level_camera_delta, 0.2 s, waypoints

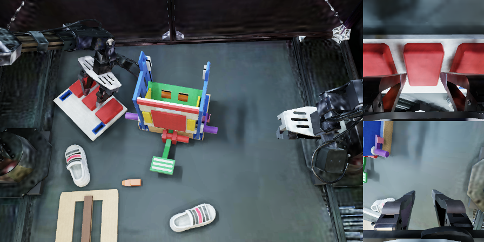R 249 654 241, -29 96 -1, 95 29 7, 29. L -290 801 418, -33 87 -36, 72 -1 -69, 47. Camera 837, -1 92 39, 100 1 0

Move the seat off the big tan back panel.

R500500500500500500501 L501502501500501501456
